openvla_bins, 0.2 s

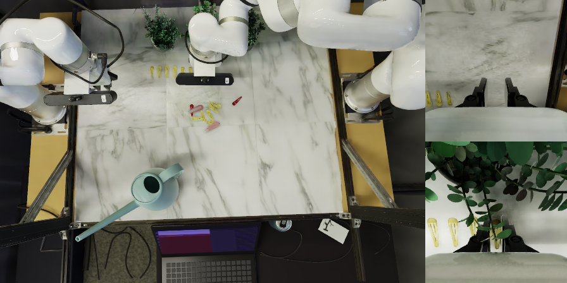R -22 -266 1006, 1 7 100, 100 0 -1, 12. L -338 -174 885, 0 17 98, -100 3 -1, 23. Camera 967, 0 -17 -98

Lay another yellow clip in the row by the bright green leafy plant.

128 129 132 128 128 128 0 128 128 128 128 128 128 68
